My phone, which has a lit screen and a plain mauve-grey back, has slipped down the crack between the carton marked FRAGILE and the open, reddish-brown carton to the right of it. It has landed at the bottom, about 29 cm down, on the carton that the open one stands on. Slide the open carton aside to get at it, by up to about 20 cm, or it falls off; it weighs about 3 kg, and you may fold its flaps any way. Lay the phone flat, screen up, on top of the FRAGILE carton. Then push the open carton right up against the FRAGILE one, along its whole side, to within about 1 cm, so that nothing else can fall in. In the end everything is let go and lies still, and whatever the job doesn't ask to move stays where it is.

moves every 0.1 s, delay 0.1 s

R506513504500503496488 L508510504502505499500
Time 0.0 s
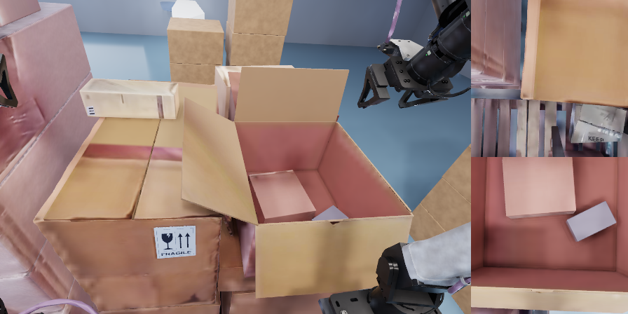C540 R581557364490588546599503516090 L407557338493587549599500515090

R512527508501506491488 L516519509504510498500
R517537511501509487493 L523527512505514498500
R519534514504511485488 L527523516509517498500
R521529519508511484488 L527519518511518498500
R523527520509512484494 L527517520512518498500
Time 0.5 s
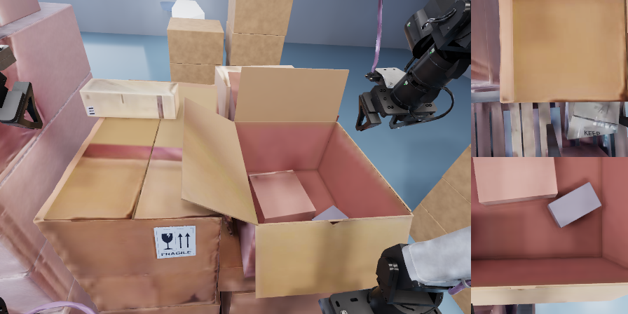C540 R584572365503591541599492510070 L413568340501587549600497504090

R523526521509512483488 L527517521512518498500
R523526522509513483488 L528518521513519498500
R523526522509513483493 L528518520513518498500
R524529522508513483488 L528517520513519498500
R524531522508513483488 L528516521513519497500
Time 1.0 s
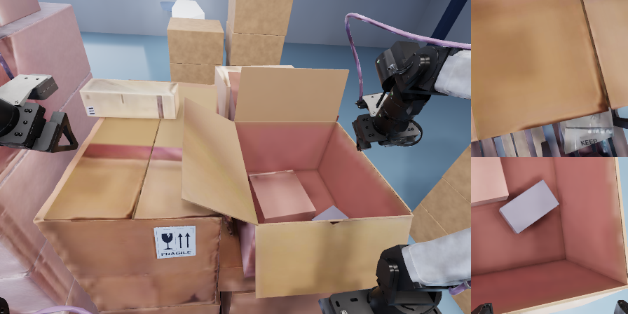C540 R591588369525587541596473498052 L423580344515583554598493483090

R523530522508512483493 L528516521513519497500
R523529522509513482487 L528518521513519497500
R522528522509513482488 L529521521512519497500
R522528522509513482494 L529521521512519497500
R523527521509513482488 L529520521512519497500
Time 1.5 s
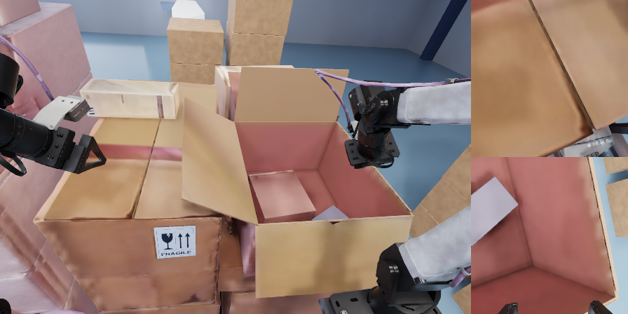C540 R599605373547580537588454487032 L433591349529577556593492463090

R523527521509513482488 L530519521512519497500
R522527520510512482494 L530519520512519496500
R522527518510512482489 L530520520513520496500
R522527516510512482489 L530520519513520496500
R522526516509512482494 L530519519513520496500
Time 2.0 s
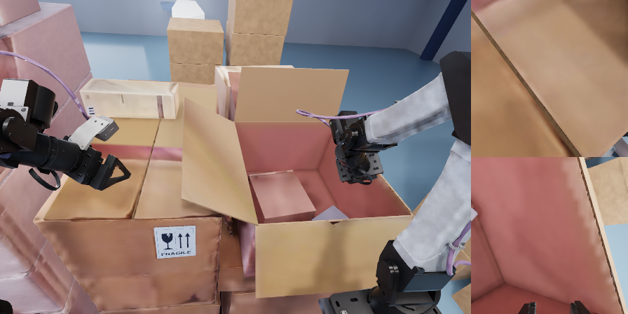C540 R606621378566568531575439476012 L442604355544572554583492444090

R523527514509513481490 L531518518513520496500
R524526512509513480491 L531517518513520496500
R523522514510513481500 L531516516513520496500
R523520515511513480500 L533514514512519495500
R524520513512513480500 L536513513512518495500
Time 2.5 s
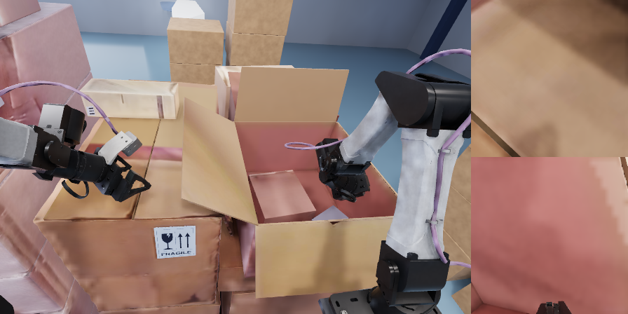C540 R612639380581554524559425470000 L452615360557566549569494428090

R524519509510513481500 L535510512511516496500
R525519504509513481500 L539504512509511497500
R524518503509513481500 L543498513507507497500
R523520501508513480500 L547495515506504497500
R517512499506510484500 L532495515505500498500
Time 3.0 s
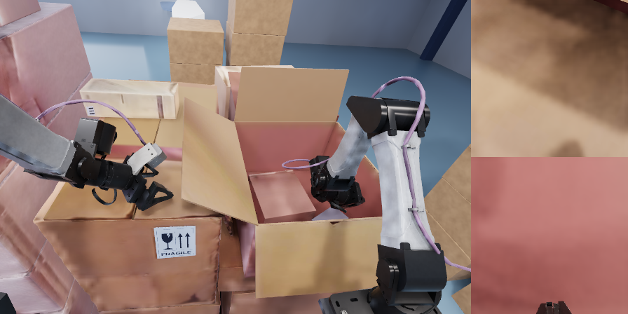C540 R620652383592536516540418459000 L468621362567561543555497417090

R518513497505510484500 L527488515503497499500
R519515497506511482500 L528481514502497499500
R521523497505512481500 L533475515502497499500
R516516493502510485500 L536469511
R509502493501507489500 L536464509
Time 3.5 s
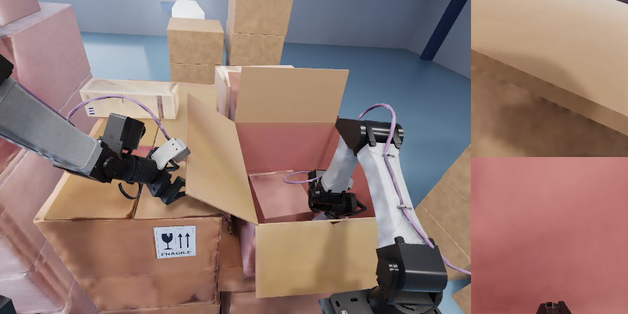C540 R626663383597521507522415452000 L480618366567559544555500416090

R504490496501504492500 L533461507
R503490499502503493500 L534459507
R503492498501503494500 L535461507500497499500
R502493497500503495500 L535463507500497499500
R502495496500503496500 L537467507500497499500
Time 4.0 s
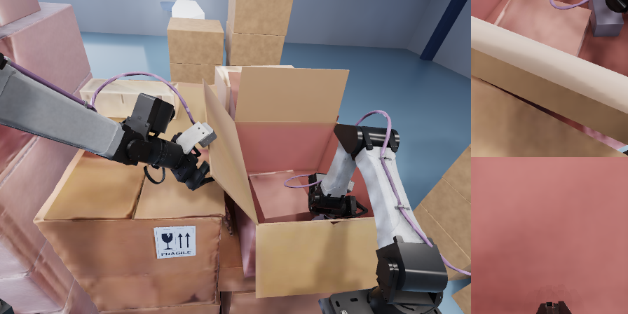C540 R627664383598516505517415450000 L494607368567559544554500416090

R502495496500503496500 L538471507500497498500
R502495497500503496500 L538475508500498498500
R502494497500503496500 L529484507
R502494497500502496500 L527486507
R502494497500502495500 L525488506
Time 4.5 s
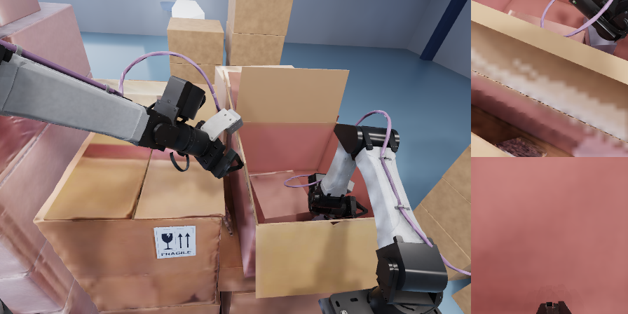C540 R627664383599517505517415451000 L507599369566560545555501417090

R502494497500502495500 L526488506
R502495496499503496500 L524489506501499497500
R502496494499503496500 L521490505
R502496494499503496500 L519490505
R502495495499502496500 L518490505
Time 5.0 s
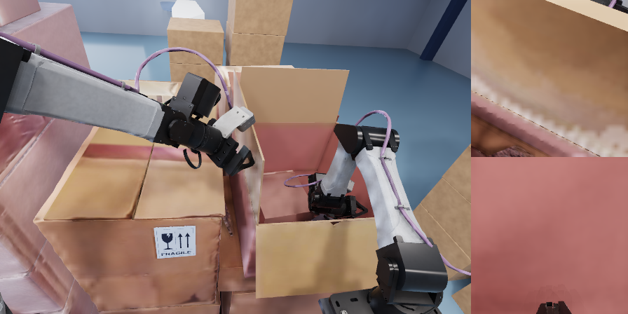C540 R627664383599516505517415450000 L513598370566561545556500417090

R502495496499502496500 L518490505
R502495496499502496500 L518490505502500498500
R502495495499502496500 L518490504502500497500
R502495495499503496500 L515490504502500497500
R502496494499503496500 L512491503502500497500
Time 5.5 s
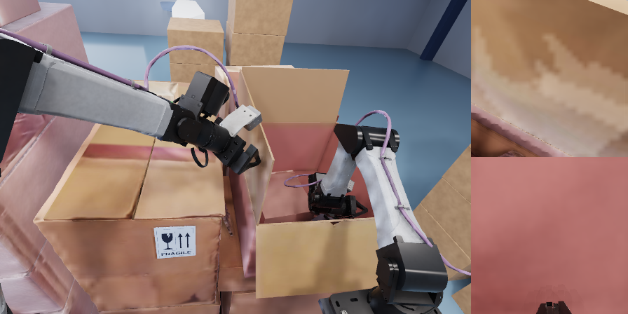C540 R627664384599516505517415450000 L516597371565561545557500418090

R502496495499503496500 L511491503502501497500
R502495496500502496500 L510491503502501497500
R502494497500502496500 L510492503502501497500
R502494497500502496500 L510492503502501497500
R502495496499502496500 L510492503501501497500
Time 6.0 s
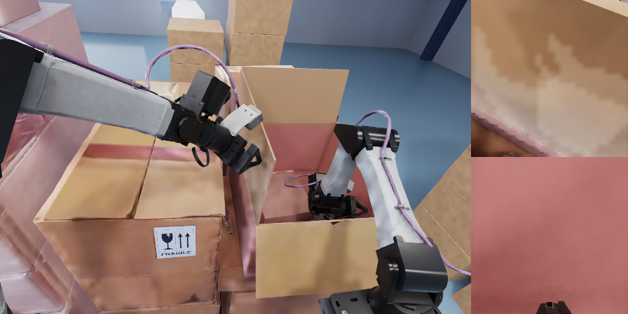C540 R627664383599516505517415450000 L517597371565561545557500418090

R502495495499502496500 L510493502501501497500
R502495495499503496500 L510493502501501497500
R502496494499503496500 L510493502502501497500
R502496495499503496500 L510493502502501497500
R502495496500502496500 L510493502502501498500
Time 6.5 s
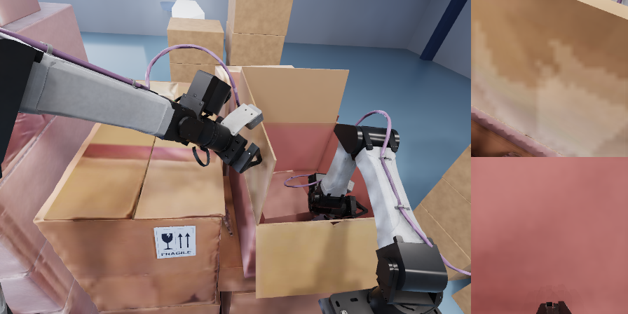C540 R627664383599516505517415451000 L517597371565561546557500418090

R502494497500502496500 L510494502502501498500
R502494497500502496500 L510494502502501498500
R502495495499502496500 L509494502501501498500
R502495495499502496500 L509494502501502498500
R502495495499503496500 L509494501501502498500
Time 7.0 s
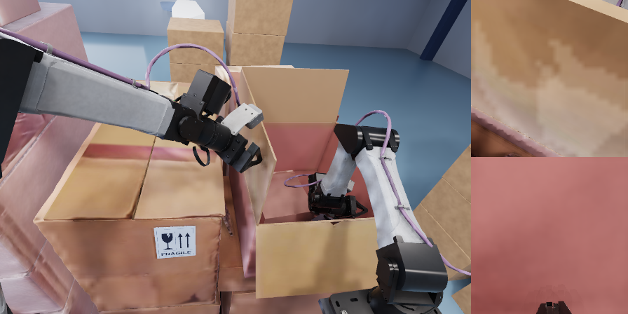C540 R627664383599516505517415450000 L517596371565561546557500418090

R502496495499503496500 L509495501501502498500
R502495495499503496500 L509495501501502497500
R502495496500502496500 L509495501501502497500
R502494497500502496500 L509495501501502498500
R502494497500502496500 L509495501501502498500
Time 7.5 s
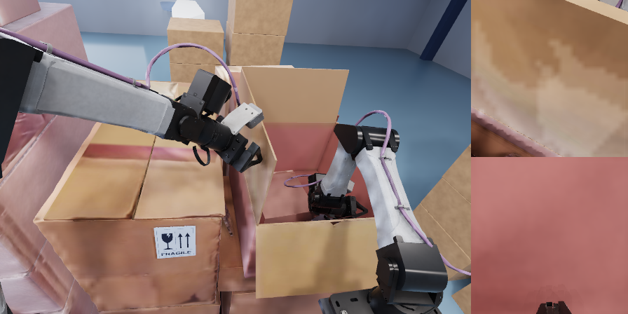C540 R627664383599516505517415450000 L517596371565561546558500418090

R502495495499502496500 L509495501501502498500
R502495495499502496500 L509496501501502498500
R502495495499502496500 L509496501501502498500
R502495495499503496500 L508496501501501498500
R502496495499503496500 L508496500
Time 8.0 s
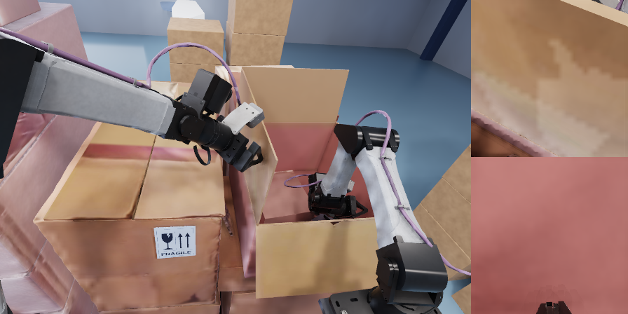C540 R627664383599516505517415450000 L518596371565561546557500418090

R502496495499503496500 L507496500
R502495496499502496500 L507497500
R502495497500502496500 L507497500
R502495497500502496500 L507497500
R502495496499502496500 L507497500
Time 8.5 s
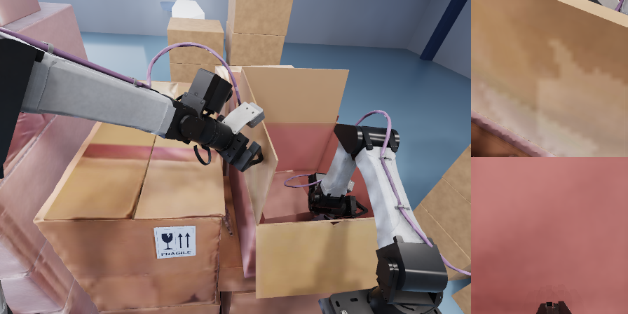C540 R627664383599516505517415450000 L518596371565560546557500418090

R502495495499503496500 L507497500
R502496494499503496500 L507497500
R502496495499503496500 L507497500
R502495496499502496500 L506497500
R502494497500502496500 L505497500
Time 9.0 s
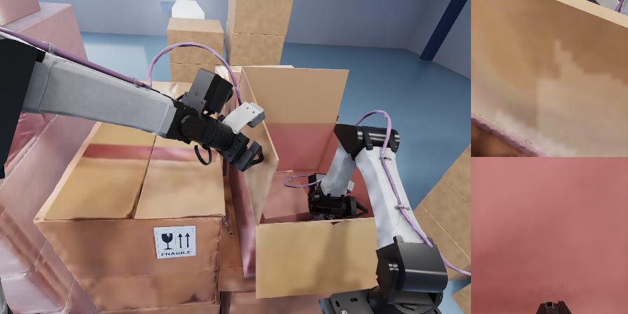C540 R627664383599516505517415451000 L518596371565560546557500418090

R502494497500502496500 L504497500
R502495496499502496500 L503498500
R502495495499502496500 L503498500
R502495495499503496500 L503498500
R502496495499503496500 L503498500
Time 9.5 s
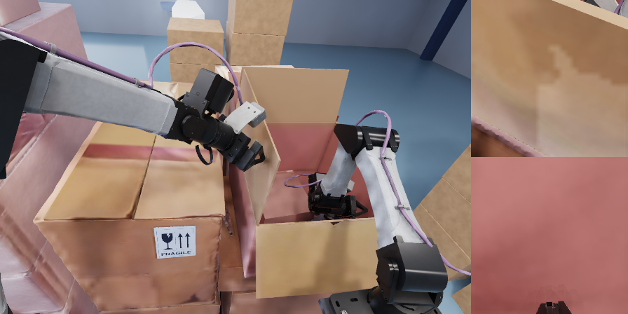C540 R627664383599516505517415450000 L519596372565560546557500418090

R502496495499503496500 L503499499
R502495496500502496500 L502499499
R502495496500502496500 L502499499
R502495496500502496500
R502495495499502496500
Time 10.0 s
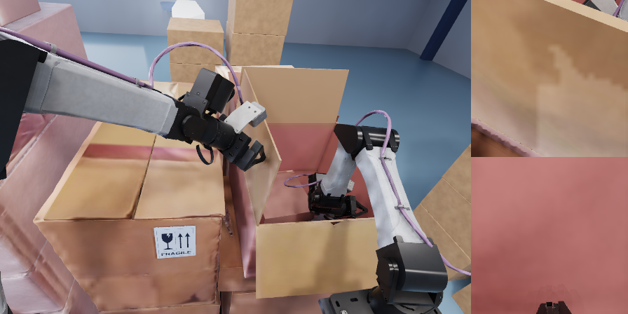C540 R627664383599516505517415450000 L519595372566559546557501418090

R502495495498502496500
R502496494498503496500
R502496495499503496500
R502496495499503496500
R502495496500502496500
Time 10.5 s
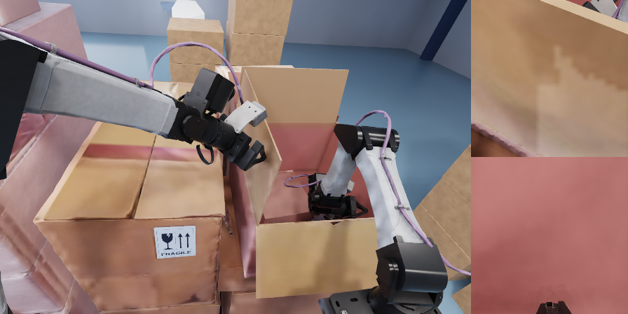C540 R627664383599516505517415451000 L519595372566559546557501418090

R502495496500502496500
R502495496500502496500
R512494495499503496500 L485499497
R522492495499504495500 L470497495
R521491495500504496500 L471497493
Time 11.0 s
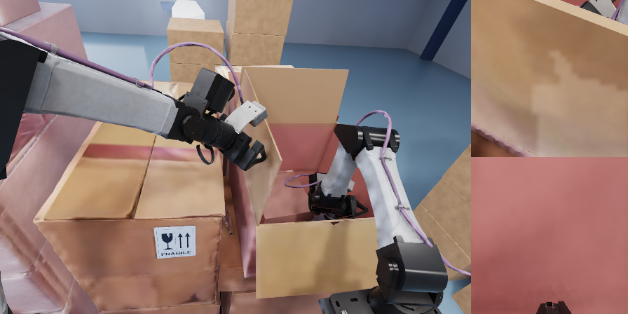C540 R628663383599516505516415450000 L519596371567559545556499417090

R522489492502507495500 L462488494
R521485490503509495500 L458480494504499499500
R521485490504510495500 L464482493503500500500
R528483490506513495500 L461483493503500501500
R536480490508515494500 L460486492
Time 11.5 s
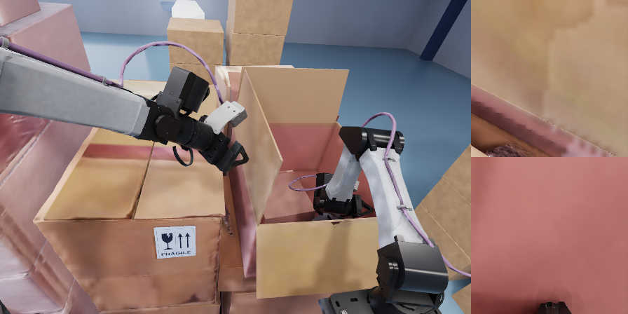C540 R631662383599515504515414451000 L508594368568558544556498417090

R536479490508515494500 L463493490
R541476494509516494500 L459493489
R545475497510517494500 L458492488
R543475496509517494500 L464494487
R544476498509516495500 L461493487
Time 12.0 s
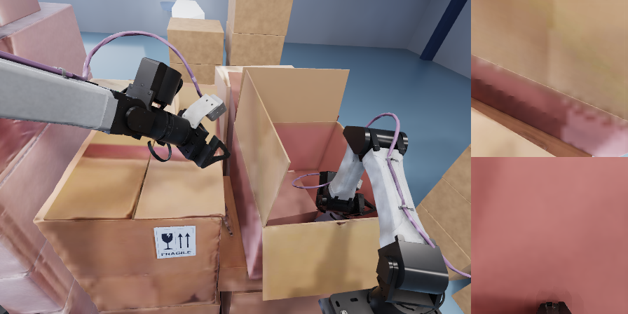C540 R635662384599515501514415450000 L496590367568558545556498417090

R543476500509516495500 L459493485
R540477499510515494500 L465496485
R542476501511515494500 L461495486
R543476502511515494500 L461495483
R539477501510514494500 L467498482
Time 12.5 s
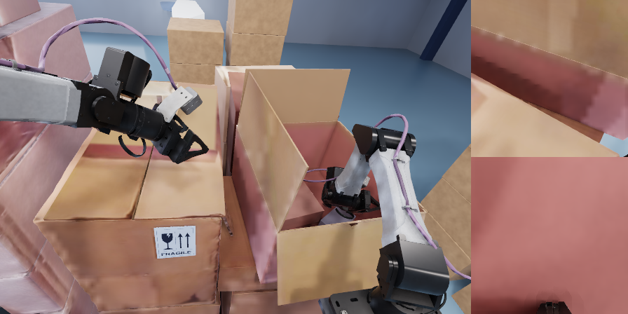C540 R641661387599516496512415449000 L485586365568557546556499417090

R541477502511514494500 L462497483
R541477503512514494500 L462497481
R538477502512513493500 L467500483
R540475504512513493500 L464499482
R542475505513513493500 L463499480
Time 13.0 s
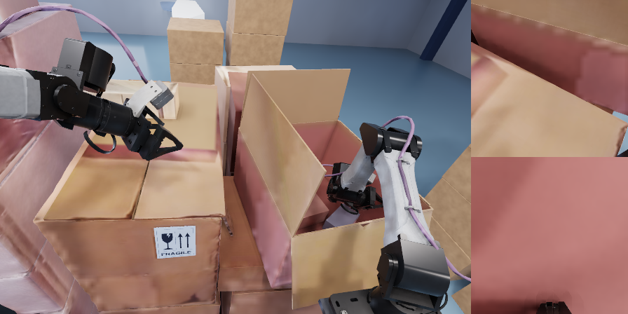C540 R646660389598517493511415448000 L472583363568557547557500418090

R540476504513513493500 L469499480
R542475506513513494500 L466497479
R544473507513513494500 L466496477
R540474506513512494500 L471497480
R542474507514512493500 L467494481
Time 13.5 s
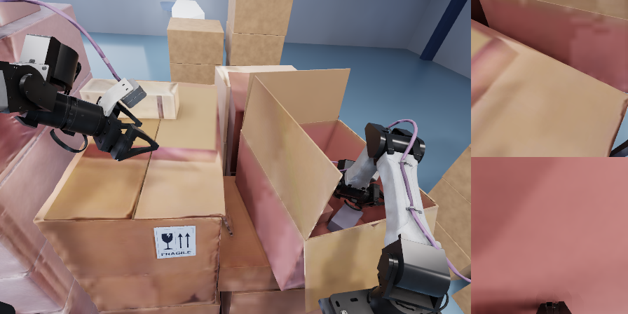C540 R651660392598517489509415448000 L459582360567558547558499418090

R543474508515512493500 L467490480
R541474507515511493500 L474489482
R542473508515511494500 L473489481
R541472508515510494500 L477491479
R542472509515510494500 L475490480
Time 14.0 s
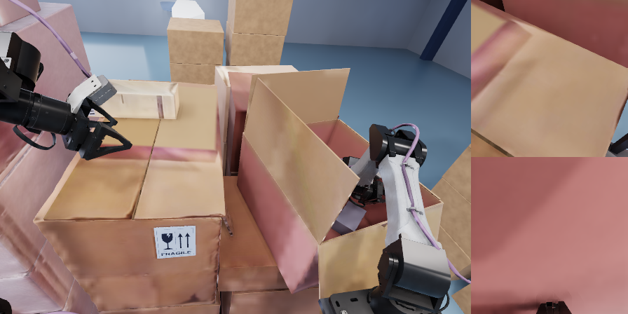C540 R655660395597517486507415447000 L448580357567558547558500418090

R539472507515509493500 L483493483
R538472506515509493500 L488495482498502499500
R537470506515509493500 L490497482497502499500
R538470506516509493500 L488496483
R538470506516509494500 L490495485
